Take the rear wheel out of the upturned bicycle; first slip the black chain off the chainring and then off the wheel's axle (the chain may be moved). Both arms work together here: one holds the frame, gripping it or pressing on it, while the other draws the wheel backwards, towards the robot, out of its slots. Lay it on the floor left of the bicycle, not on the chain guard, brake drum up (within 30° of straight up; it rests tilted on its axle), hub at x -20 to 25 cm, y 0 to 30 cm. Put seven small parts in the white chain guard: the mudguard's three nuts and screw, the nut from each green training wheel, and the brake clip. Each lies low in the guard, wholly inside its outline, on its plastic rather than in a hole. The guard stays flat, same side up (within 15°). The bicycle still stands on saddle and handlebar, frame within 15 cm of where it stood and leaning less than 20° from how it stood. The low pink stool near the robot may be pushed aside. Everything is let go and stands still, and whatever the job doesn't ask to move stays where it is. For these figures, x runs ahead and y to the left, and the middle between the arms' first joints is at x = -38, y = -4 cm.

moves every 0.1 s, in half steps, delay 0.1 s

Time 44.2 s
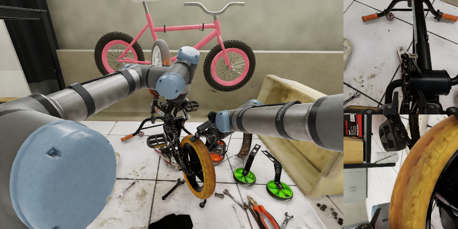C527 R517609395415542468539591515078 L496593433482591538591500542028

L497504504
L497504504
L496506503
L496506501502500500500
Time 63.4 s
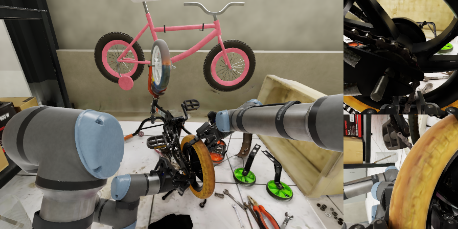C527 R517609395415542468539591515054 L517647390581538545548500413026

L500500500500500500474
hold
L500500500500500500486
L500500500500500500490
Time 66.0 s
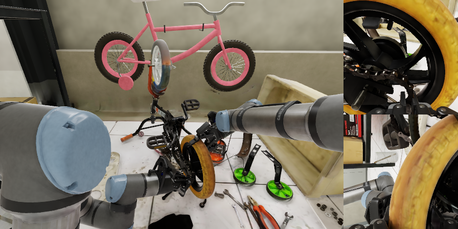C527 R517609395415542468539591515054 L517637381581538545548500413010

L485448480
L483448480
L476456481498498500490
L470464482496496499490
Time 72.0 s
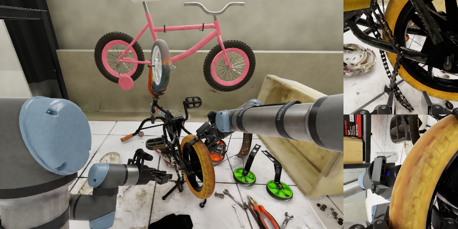C527 R517609395415542468540591515054 L493645395573550548565474428040

L505424507474472464500
L516418514471470460500
L522416519469468458500
L526414520469468458500
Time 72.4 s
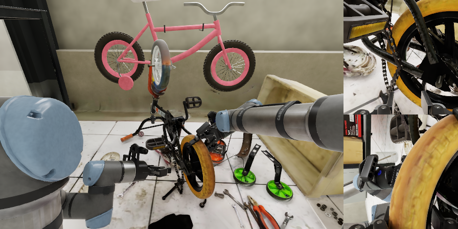C527 R517609395415542468540591515054 L492638395574546550567461437040

L527414522470466456500
L527414522470466456500
L529430522474472464500
L529448522480478471500
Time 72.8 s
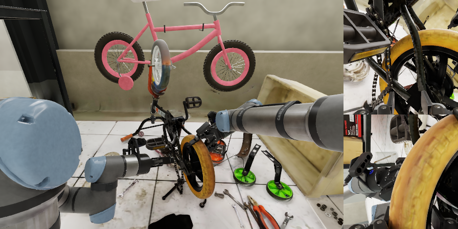C527 R517609395415542468540591515054 L496627398574538556565439455040

L529466522487484480500
L526478520490490487500
L524490519493494491500
L522498519497496496500
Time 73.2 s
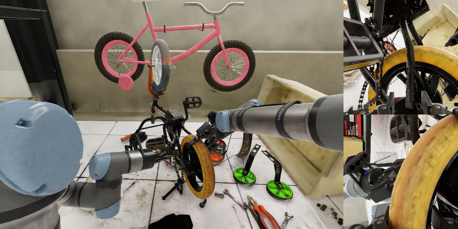C527 R517609395415542468540591515054 L499622401573535559562430464040

L520504517
L520506515
L518508515
L517506512
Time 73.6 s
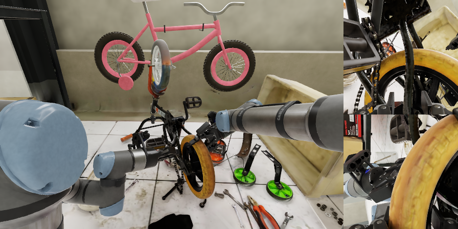C527 R517609395415542468540591515054 L501622403573534559561429466040

L515506512
L513506510
L511506510
L511506508
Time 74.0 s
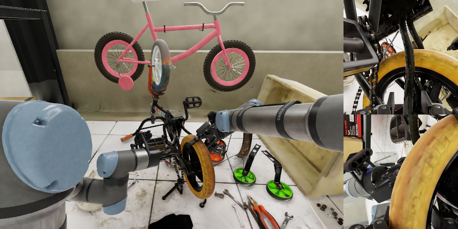C527 R517609395415542468540591515054 L503622404573534559561429466040

L509504507
L509504505
L509504505
L507504505
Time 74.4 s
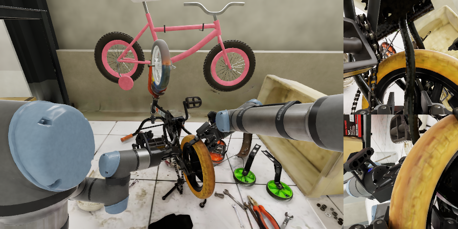C527 R517609395415542468540591515054 L504623405573534559561429466040

L507504505
L507504505
L507502505
L507502505
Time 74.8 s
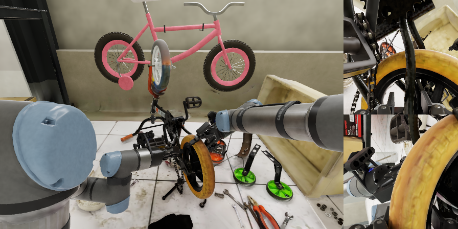C527 R517609395415542468540591515054 L505623406573534559561429466040

L505502505
L505504505
L505504505
L507504505
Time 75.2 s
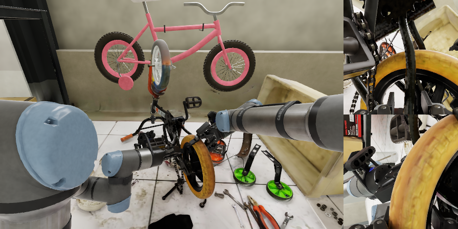C527 R517609395415542468540591515054 L506623406573534559561429466040

L505502505
L504502503
hold
L502502500500500500461
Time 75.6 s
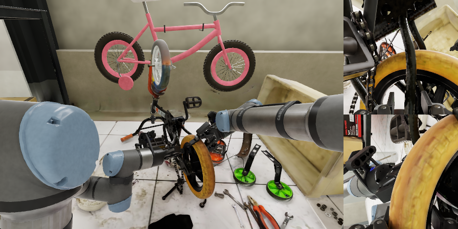C527 R517609395415542468540591515054 L506624407573534559561429466040

L502500500500500500461
L502500500500500500461
hold
L500500500500500500472
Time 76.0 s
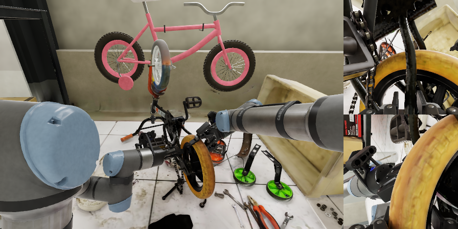C527 R517609395415542468540591515054 L507624407573534559561429466022

L500502500498500500484
L500502500498500500484
L500502500498500500484
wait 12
R503498494
R504494488
R509494479
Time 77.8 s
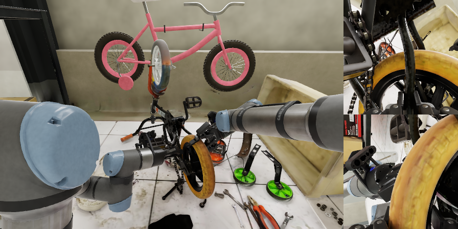C527 R517609395415542468540591515054 L507624407573534559561429466017

R512494471
R512494467
R515496464
R515496462
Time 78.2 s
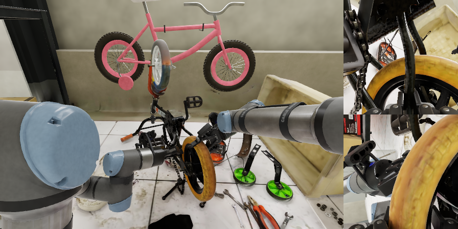C527 R518609392416543467540590515054 L507624407573534559561429466017

R515496462
R515496462
R515496462
R515496462
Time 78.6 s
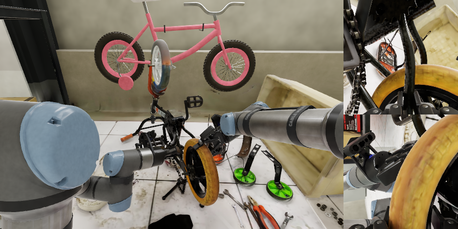C527 R520609387416543467540590515054 L507624407573534559561429466017

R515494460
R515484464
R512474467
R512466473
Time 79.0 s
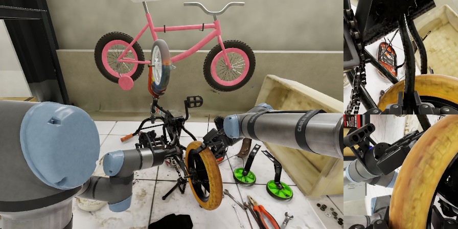C527 R522609382416543467540590515054 L507624407573534559561429466017

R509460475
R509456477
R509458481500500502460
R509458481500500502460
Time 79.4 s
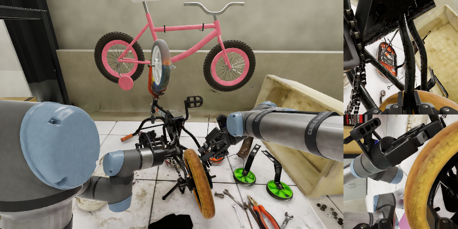C527 R523605379416543467540590515042 L507624407573534559561429466017

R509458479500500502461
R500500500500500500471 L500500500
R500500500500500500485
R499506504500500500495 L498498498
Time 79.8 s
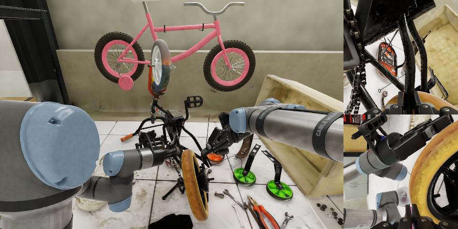C527 R524601377416542467539591515003 L507624407573534559561429466017

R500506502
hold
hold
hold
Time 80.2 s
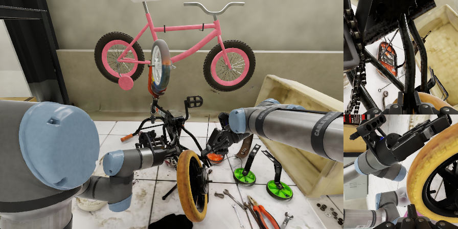C527 R524602377416542467540591515000 L507624407573534559561428466017

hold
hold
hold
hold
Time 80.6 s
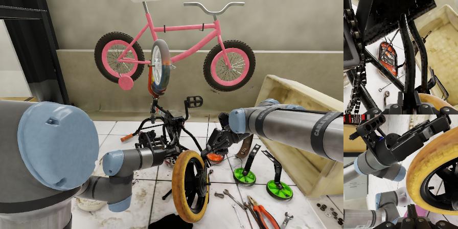C527 R524602377416542467540591515000 L506624407573535559561428466017

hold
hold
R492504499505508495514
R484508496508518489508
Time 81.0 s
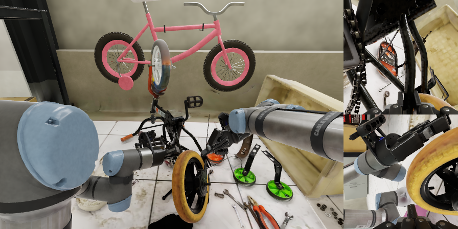C527 R524602378416542467540591515000 L506624407573535559561428466017

R477512493513530481519
R469516490517538476519
R473512490515532480507
R471512490517536480522
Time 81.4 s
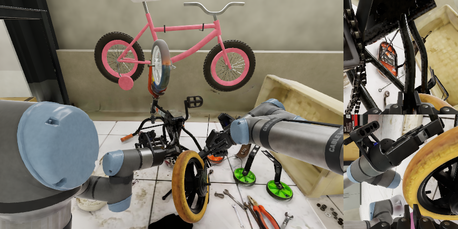C527 R522604377416548475546588514008 L506624407573535559561428466017

R471512492517538480512
R475510493515532482511
R475510493517534482522
R477510493517532482512
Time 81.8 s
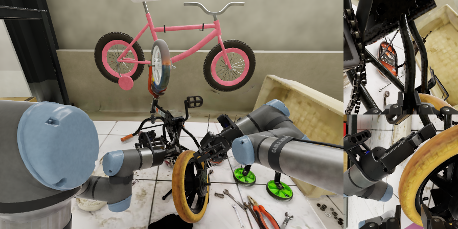C527 R518606376419558493557581512030 L506624407573535559561428466017

R477510493515532482511
R480506495512526485511
R482506496512524485513
R482506496512524487511
